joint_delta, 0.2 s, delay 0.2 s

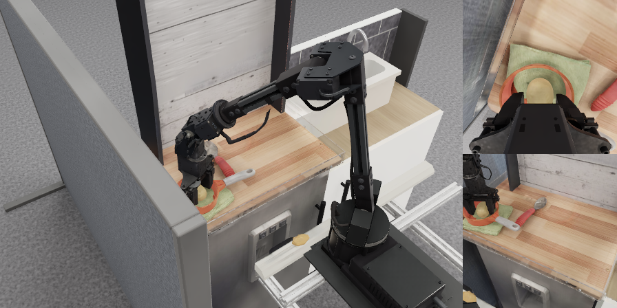R joints 34 14 26 1 48 7, 247 169 38, 1 1 -100, 44 -90 0, 43. Camera -285 444 701, 61 -40 -69, -55 -84 0

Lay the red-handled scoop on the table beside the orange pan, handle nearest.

R476451464498588509493
